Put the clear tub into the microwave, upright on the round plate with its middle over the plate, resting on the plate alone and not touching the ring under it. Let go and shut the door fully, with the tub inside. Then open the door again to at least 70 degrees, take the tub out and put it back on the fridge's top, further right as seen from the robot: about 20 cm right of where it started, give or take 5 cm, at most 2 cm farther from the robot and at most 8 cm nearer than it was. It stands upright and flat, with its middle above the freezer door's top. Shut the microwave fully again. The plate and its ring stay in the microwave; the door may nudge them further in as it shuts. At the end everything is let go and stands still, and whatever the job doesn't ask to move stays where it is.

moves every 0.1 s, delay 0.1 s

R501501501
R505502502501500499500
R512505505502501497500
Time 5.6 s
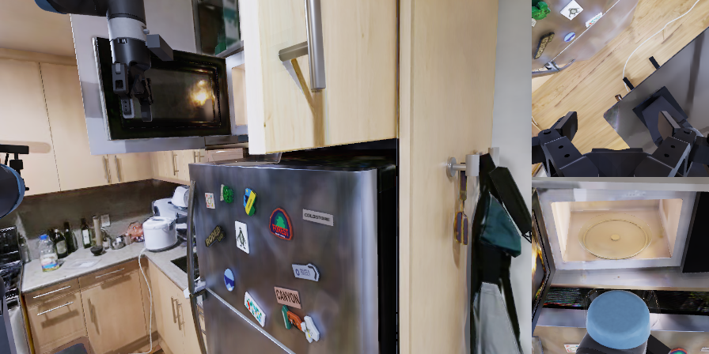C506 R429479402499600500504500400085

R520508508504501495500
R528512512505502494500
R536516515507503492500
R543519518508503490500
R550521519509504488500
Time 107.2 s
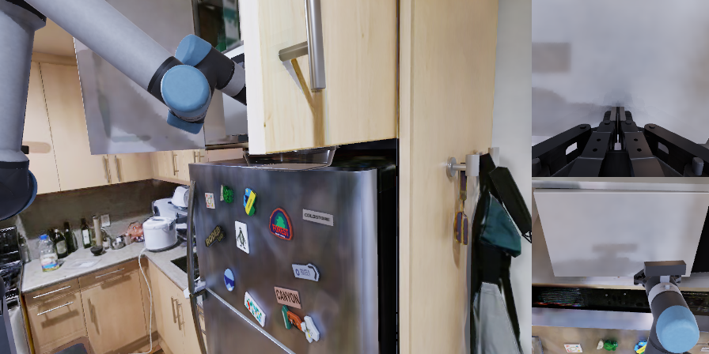C506 R511472447564535569573500432001

R503498505
R503498505502500498499
R503498505502500498499
R502498505502500498499
R502499504
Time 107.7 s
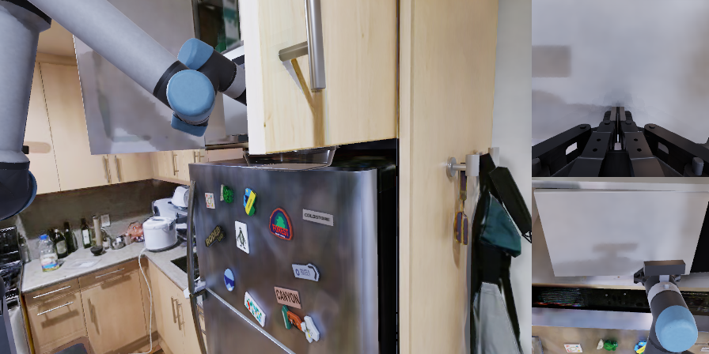C506 R512472449565532569573500432001

R502499504
R502499504
R502499504
R502499504
R502499503
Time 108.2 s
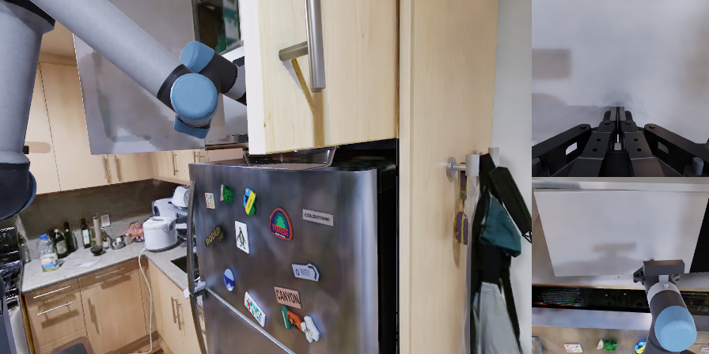C506 R513472450565531569573500432001

R502499503
R502499503
R502499504
R502499504
R502499503
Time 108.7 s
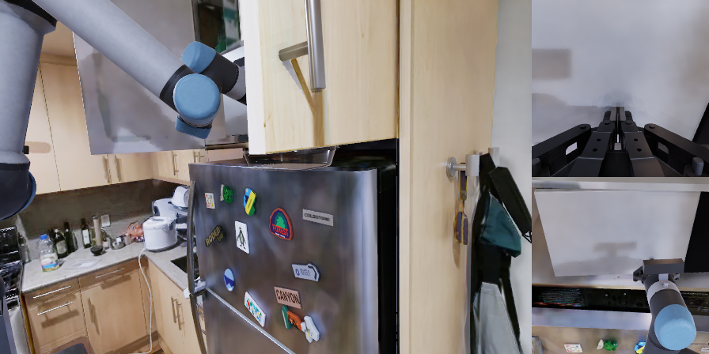C506 R513472450565531569573500432001

R501499503
R500500500
hold
R499500499
R498500499
R498500498
R498500498
R498499499
R498499499
R498498499
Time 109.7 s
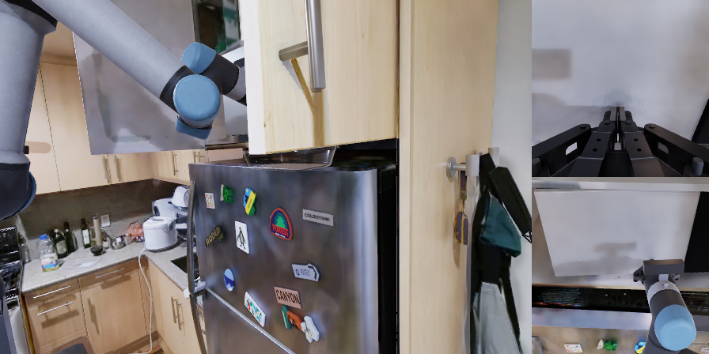C506 R513472450565531569573500432001

R498498500
R499498500
hold
hold
hold
hold
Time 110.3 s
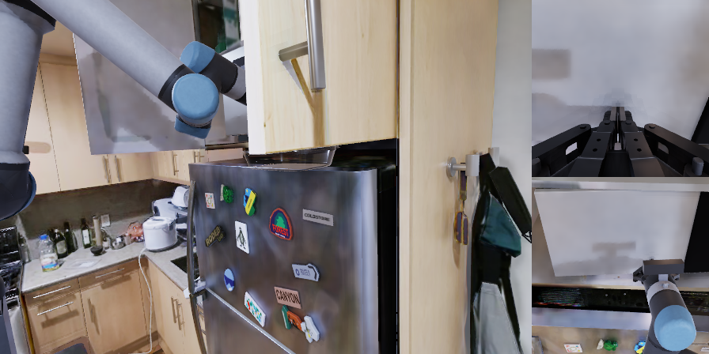C506 R513472450565531569573500432001

hold
R496497496
R492493491
R484483483500500500533
R477475476500500500533
R472469471500500500540
R469466468500500500540
R472468471500500500540
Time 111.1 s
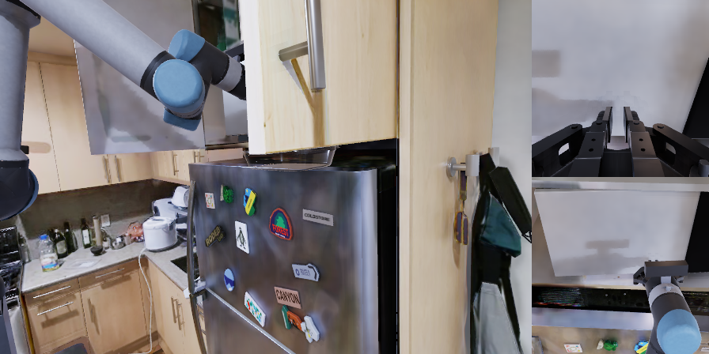C506 R507465444565531569573500432028

R475472474500500500540
R482480482500500500540
R489487488500500500540
R494493493500500500534
R497497496500500500520
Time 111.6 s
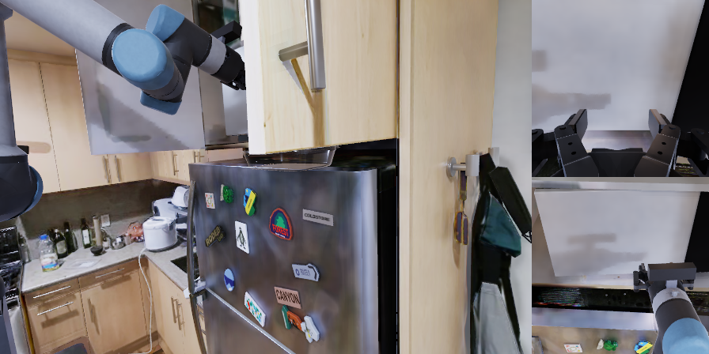C506 R501458438565531569573500432078

R498499498500500500507
hold
hold
hold
hold
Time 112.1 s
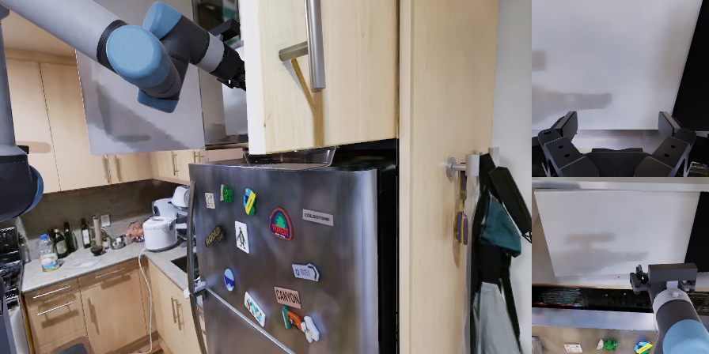C506 R501458437565531569573500432085

hold
hold
hold
hold
hold
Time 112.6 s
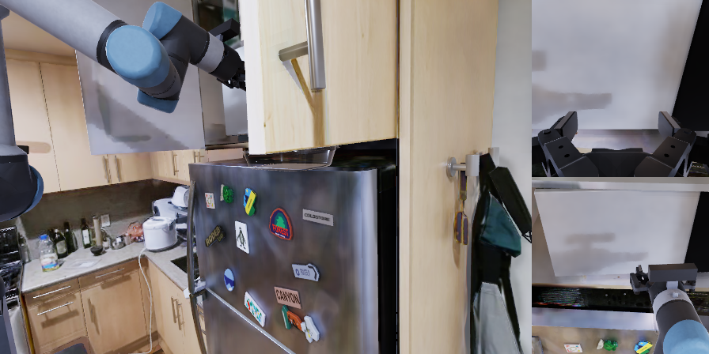C506 R501458437565531569573500432085

hold
hold
hold
hold
hold
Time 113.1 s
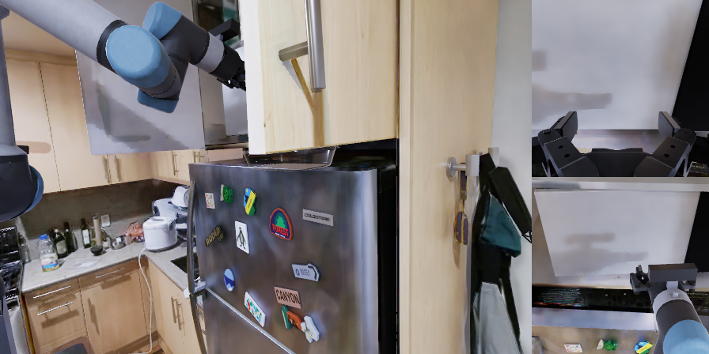C506 R501458437565531569573500432085

done
